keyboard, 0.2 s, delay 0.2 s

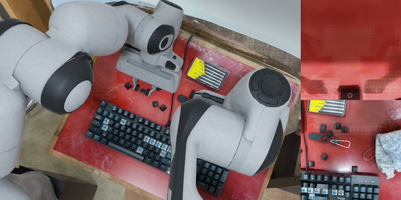R 185 863 165, -2 100 0, 94 2 -34, 78. L -25 1139 316, -30 67 -68, 92 0 -40, 28. Camera 1166, 0 97 24, 100 0 0

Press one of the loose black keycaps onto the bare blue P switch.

L> w1 z3
